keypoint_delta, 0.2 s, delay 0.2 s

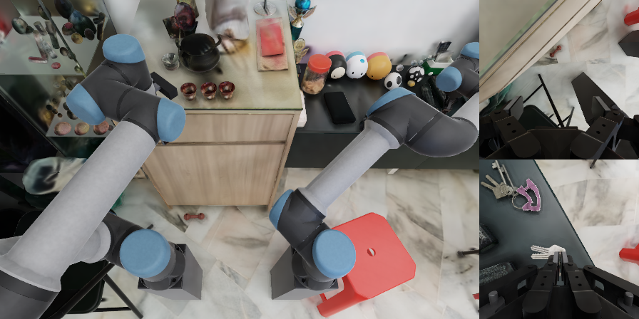R 897 884 770, 22 97 -13, -50 0 -87, 3. L -236 662 476, -1 100 -3, 74 -1 -67, 85. Camera 1104, 2 86 51, 100 -2 0

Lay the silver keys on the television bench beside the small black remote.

R500504501497501496501501504
